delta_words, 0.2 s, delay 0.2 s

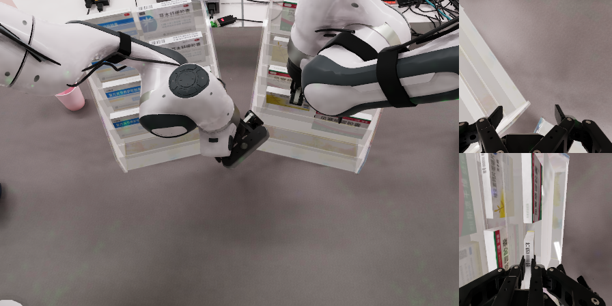R 136 602 523, 0 97 24, -27 23 -93, 13. L 11 745 470, 28 94 20, -76 34 -55, 89. Camera 799, -3 86 52, 100 4 0

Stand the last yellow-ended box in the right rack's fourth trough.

R left 3 down 28 tipnear 2 ccw 1 tipright 2 close 1 L right 1 down 9 near 1 tipaway 0
